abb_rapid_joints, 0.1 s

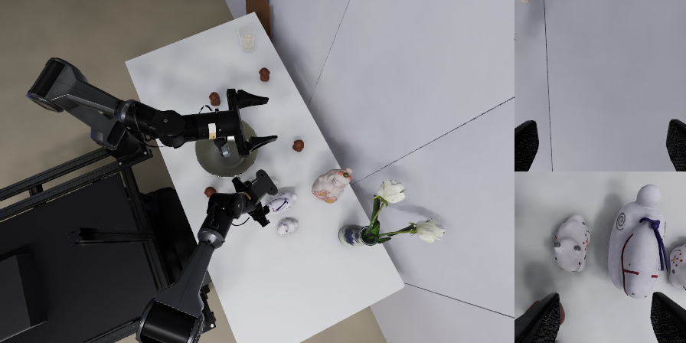R joints 45 103 -69 -27 45 51, 331 -67 131, 40 3 -92, 17 -98 5, 62. L joints -45 89 -74 81 33 92, 408 65 375, 95 -20 -23, 21 98 1, 87. Camera 279 -163 953, 10 21 -97, 91 -41 0
T_ROB_R: MoveAbsJ [44.5,102.9,-69.2,-27.3,45.0,51.1], vmax, fine, tool0;
T_ROB_R: g_MoveTo 61.8;
T_ROB_L: MoveAbsJ [-44.8,88.5,-73.6,81.3,33.4,92.1], vmax, fine, tool0;
T_ROB_L: g_MoveTo 87.5;

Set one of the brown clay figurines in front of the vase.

T_ROB_R: MoveAbsJ [50.1,100.5,-59.6,-36.8,34.2,60.0], vmax, fine, tool0;
T_ROB_R: g_MoveTo 61.2;
T_ROB_L: g_MoveTo 88.3;
